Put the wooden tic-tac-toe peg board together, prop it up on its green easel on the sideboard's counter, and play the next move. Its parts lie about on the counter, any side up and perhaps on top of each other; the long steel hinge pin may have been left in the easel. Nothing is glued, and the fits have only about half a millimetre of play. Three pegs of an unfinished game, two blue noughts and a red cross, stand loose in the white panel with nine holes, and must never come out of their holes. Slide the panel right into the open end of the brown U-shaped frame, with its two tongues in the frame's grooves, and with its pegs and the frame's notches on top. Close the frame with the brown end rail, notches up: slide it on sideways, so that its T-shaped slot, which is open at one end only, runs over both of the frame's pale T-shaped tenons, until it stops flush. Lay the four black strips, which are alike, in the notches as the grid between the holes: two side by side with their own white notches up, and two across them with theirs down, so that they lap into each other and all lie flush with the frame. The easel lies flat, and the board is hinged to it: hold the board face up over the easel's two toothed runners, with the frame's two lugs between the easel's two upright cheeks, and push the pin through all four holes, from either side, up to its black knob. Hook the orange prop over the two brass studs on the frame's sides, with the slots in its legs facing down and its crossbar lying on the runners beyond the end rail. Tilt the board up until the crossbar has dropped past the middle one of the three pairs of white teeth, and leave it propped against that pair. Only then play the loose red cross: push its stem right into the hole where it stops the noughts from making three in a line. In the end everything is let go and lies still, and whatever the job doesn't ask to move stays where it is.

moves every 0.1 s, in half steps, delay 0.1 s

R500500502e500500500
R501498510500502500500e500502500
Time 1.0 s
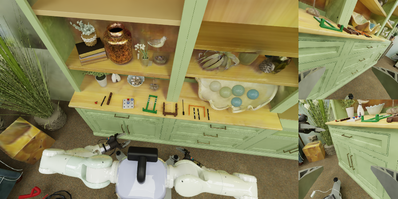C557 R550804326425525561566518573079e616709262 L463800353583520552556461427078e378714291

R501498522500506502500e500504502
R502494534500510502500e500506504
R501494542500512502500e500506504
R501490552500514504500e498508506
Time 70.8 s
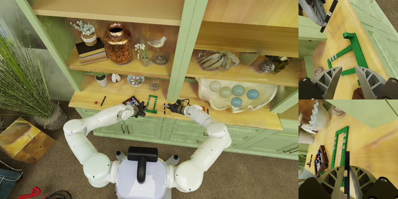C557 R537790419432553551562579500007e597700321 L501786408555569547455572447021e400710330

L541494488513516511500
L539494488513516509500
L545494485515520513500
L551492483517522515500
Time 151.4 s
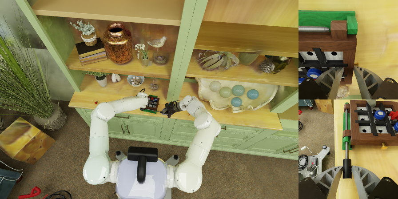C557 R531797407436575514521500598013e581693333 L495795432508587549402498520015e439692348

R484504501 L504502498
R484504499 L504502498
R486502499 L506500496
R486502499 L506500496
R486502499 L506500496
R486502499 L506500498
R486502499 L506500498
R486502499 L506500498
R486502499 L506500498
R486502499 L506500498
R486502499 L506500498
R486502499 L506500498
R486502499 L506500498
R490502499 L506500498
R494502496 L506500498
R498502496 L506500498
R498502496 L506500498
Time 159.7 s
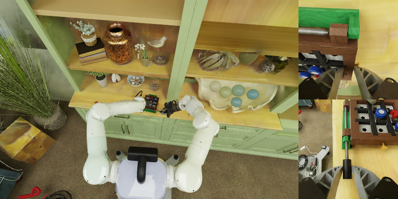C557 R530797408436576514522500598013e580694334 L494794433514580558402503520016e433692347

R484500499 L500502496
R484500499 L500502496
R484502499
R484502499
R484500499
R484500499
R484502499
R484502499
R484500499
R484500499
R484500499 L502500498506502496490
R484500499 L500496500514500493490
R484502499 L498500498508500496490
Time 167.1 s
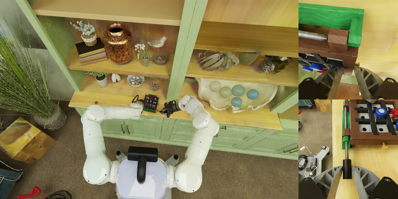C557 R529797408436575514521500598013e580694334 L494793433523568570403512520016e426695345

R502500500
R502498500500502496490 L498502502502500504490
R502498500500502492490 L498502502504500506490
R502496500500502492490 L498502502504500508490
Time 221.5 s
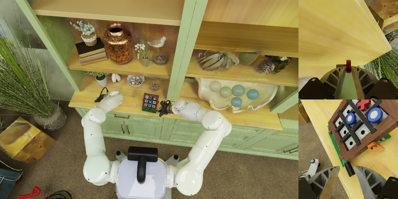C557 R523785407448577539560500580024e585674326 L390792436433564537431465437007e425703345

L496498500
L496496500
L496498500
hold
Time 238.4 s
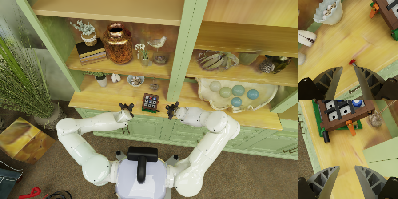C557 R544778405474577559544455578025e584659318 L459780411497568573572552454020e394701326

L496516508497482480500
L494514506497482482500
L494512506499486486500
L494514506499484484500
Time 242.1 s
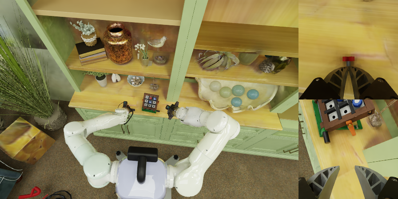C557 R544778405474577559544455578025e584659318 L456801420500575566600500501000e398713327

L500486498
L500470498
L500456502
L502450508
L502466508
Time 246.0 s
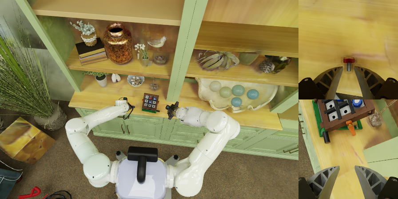C557 R544778405474577559544455578025e584659318 L456800421499586551600500503019e401710331

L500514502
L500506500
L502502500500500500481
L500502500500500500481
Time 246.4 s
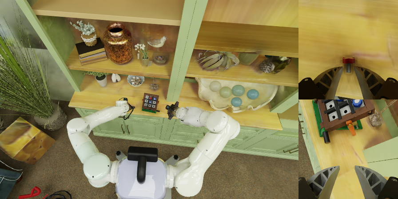C557 R544778405474577559544455578025e584659318 L456802421499586551600500503008e402711331

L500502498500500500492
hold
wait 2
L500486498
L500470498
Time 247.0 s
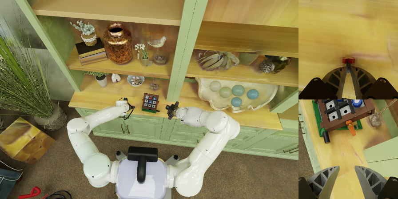C557 R544778405474577559544455578025e584659318 L456801421498586551600500503002e402710331

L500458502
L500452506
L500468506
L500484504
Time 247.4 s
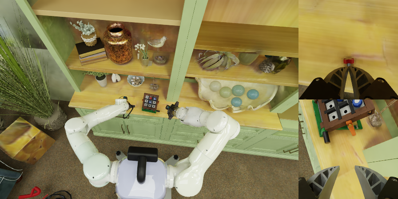C557 R544778405474577559544455578025e584659318 L456795421498586551600500503000e401708331

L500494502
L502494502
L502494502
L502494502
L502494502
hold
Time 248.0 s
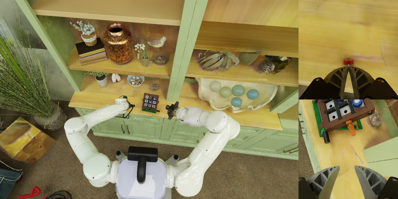C557 R544778405474577559544455578025e584659318 L456794421498586551600500503000e401708331

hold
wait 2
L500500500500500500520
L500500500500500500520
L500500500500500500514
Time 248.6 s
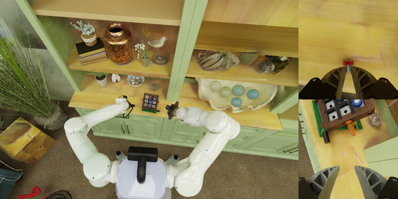C557 R544778405474577559544455578025e584659318 L456794421499586551600500503017e401708331

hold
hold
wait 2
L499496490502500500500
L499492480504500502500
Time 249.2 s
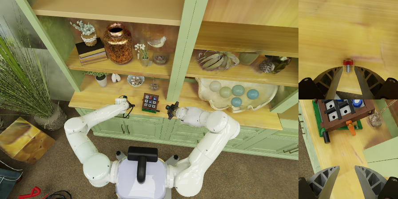C557 R544778405474577559544455578025e584659318 L456793420499586552600500503019e400708330

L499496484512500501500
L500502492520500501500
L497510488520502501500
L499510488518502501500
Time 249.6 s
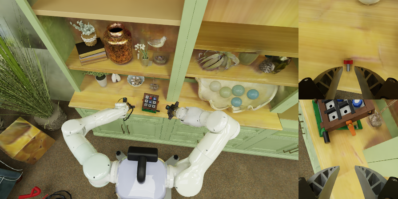C557 R544778405474577559544455578025e584659318 L456792419498578562600500503019e397709327

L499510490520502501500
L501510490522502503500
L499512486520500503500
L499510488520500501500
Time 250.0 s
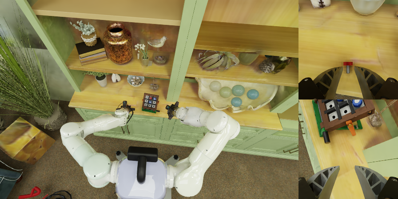C557 R544778405474577559544455578025e584659318 L456792418497567575600500503019e395712324

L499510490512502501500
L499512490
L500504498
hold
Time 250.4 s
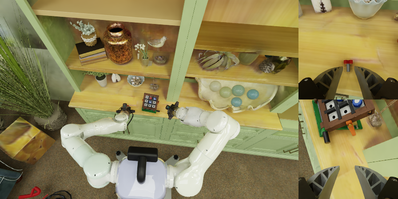C557 R544778405474577559544455578025e584659318 L456793417498563578600500503019e395713323

hold
L500512504488498499500
L499522510478498499500
L501516524476498497500
L504520526472496498500
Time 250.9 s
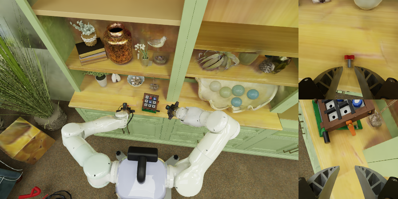C557 R544778405474577559544455578025e584659318 L455798418497573568600501503019e397713326

L503518524480496497500
L505514522490498497500
L503518512
L503516510
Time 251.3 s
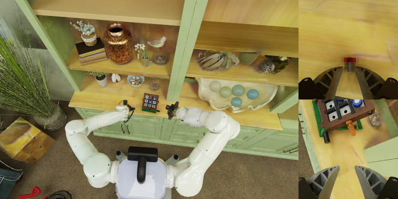C557 R544778405474577559544455578025e584659318 L455802421497580560600500505019e400713329

L504512504
L502506502
L500502502500502500481
L500500502500502500481
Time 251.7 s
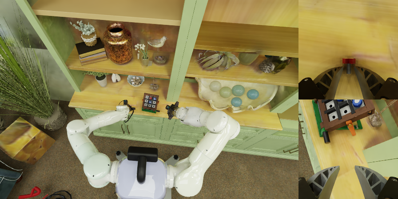C557 R544778405474577559544455578025e584659318 L456803422498580560600500505008e401713330

L498500500500500500492
L498500500500500500494
L498500500500500500494
L500500500500500500494
L500488504
L500476508
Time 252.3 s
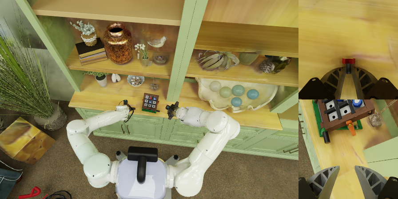C557 R544778405474577559544455578025e584659318 L456803422497580560600500504006e401713330

L503466512
L505464512
L504478508
L502490504
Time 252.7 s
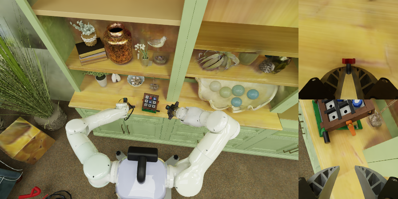C557 R544778405474577559544455578025e584659318 L456797424497580560600500505006e401711330

hold
hold
L504498500
L504498500
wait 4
R486498503504492498510 L504496502506508502494
R470496508508484494510 L506492502512518503494
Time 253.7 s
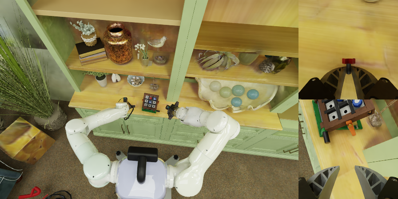C557 R543777406474576559542454578028e583659319 L457796424499579562600500502006e400711329

R455498511511476489507 L502492500516524505494
R445496513513472489500 L500490502518528507494
R455496511512476491500 L500492500514524505494
R464496508510482493500 L498494498512518503494
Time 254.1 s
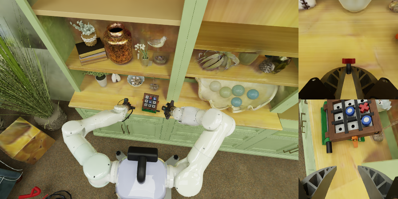C557 R534777408469573560525445580035e579658322 L458794425508571570599504484006e396710326

R464496508510482491500 L500494500514518503494
R457496511510478491500 L500494500514522505494
R459496510510478491500 L500496498512520505494
R467498510510482493500 L498496500512516503494
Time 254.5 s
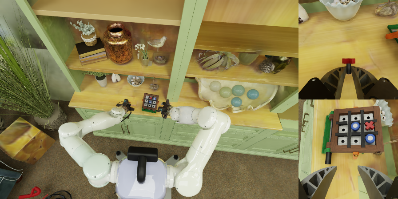C557 R526776410464571560510439578035e574658324 L459792425517564575595509471006e393709323

R465496510510482493500 L502494500514520503494
R461496510510480491500 L500494500514524505494
R459496510510480491500 L496498498512520505494
R462496508510480493500 L494496502510516503494
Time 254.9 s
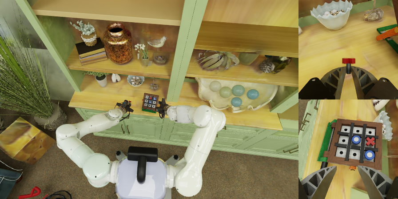C557 R519775411460569560496433574035e570659327 L461790426528556578589515458006e391708320

R462496508510480493500 L498496502512520505494
R463496510510480491500 L498492504516522505494
R461498510510480491500 L496496500514520505494
R461496510510480491500 L494500500510516505494
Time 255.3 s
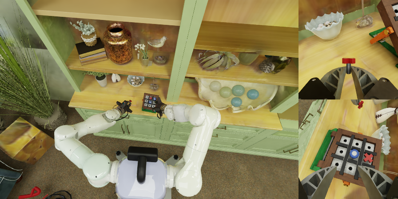C557 R512774413455567559482429568035e565659329 L463787426539548579582522446006e389708319

R462496508510480493500 L496498500512518505494
R462496508510480493500 L498494502516522505494
R462498508510480491500 L496498502512520505494
R461496510510480491500 L494502500510516505494
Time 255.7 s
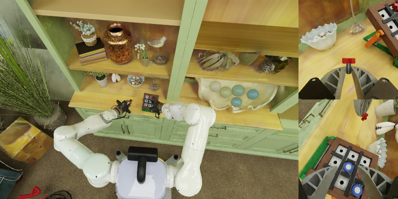C557 R504774415451566556469426560035e560660331 L463785426549542577573529438006e389708318

R461496510510482493500 L498496500512520505494
R463496510510482493500 L502496500514524505494
R460496508510480491500 L500498502514520505494
R459496510512478491500 L500502502510516505494
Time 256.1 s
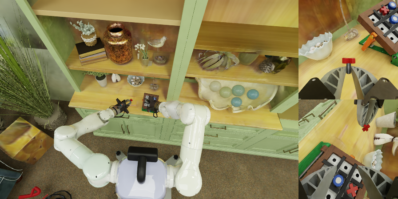C557 R497773417447565554457424549035e555662332 L464783427559535573562538432006e389708319

R460496508510480493500 L502502500512520505494
R466498508508482494500 L502496500516524505494
R463496510510480491500 L500500500512520505494
R459496510512478491500 L500502500510518505494
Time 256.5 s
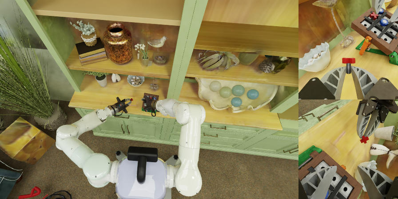C557 R489772418443565550447424537035e550663334 L465781427569529567551547427006e391710321

R462498508510480491500 L504498500514522505494
R468498508508484494500 L504498502518528507494
R461496510512478491500 L504500502516526507494
R449496513515472489500 L502500504514520507494
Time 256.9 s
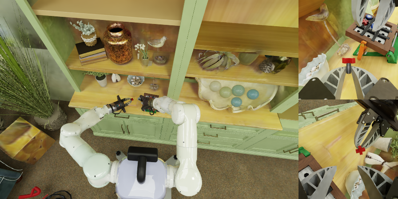C557 R482771420439565546438425523035e545665335 L467779427579524557536557426006e395711324

R453496513513476489500 L502502502506512506494
R461498510510480491500 L500506500
R478500507506488496500
R492500502 Le498508494
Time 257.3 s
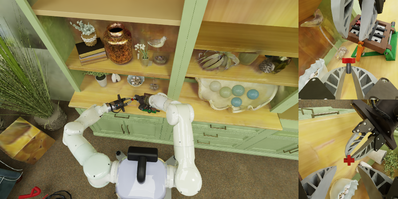C557 R474770422437565542432428508035e540668336 L467779427581524553531560426006e397713326

Le498508494
L496504500
L496504500
hold
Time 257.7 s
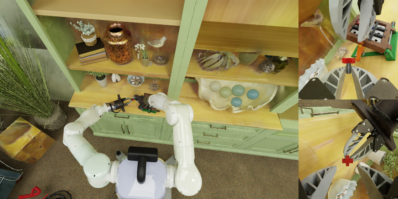C557 R474771422437565542432428508035e540668336 L467779427581524553531560426006e397713326

hold
hold
hold
hold
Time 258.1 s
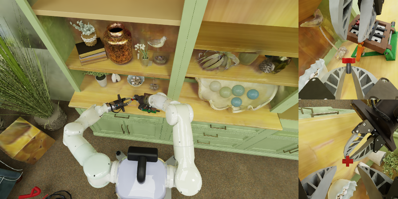C557 R474771422437565542431428508035e540668336 L467779427581524553530560426006e397713326

R496504504
R492508508
R490510509500502500500
R490510507
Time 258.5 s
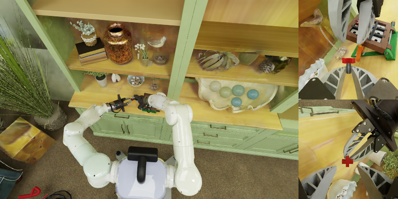C557 R473772423437565542431428508035e539670336 L467779427581524553530560426006e397713326

R490508507
R492506506502502502500
R492504506
R492506504
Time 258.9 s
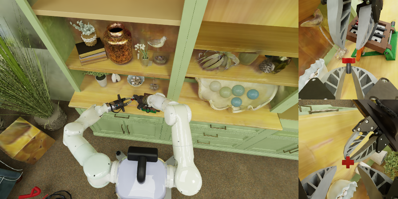C557 R472773424437564544432428508035e538671337 L467779427581524553530560426006e397713326

R492506504
R492506504
R490506505
R490506505
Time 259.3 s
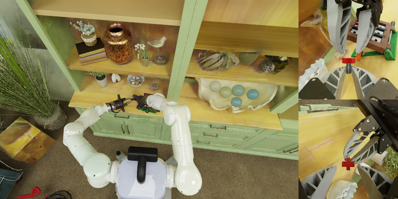C557 R470774425437564544432428508035e538673338 L467779427581524553530560426006e397713326

R494504502e510508503
R494504502e512508503
R494502506
R494504508
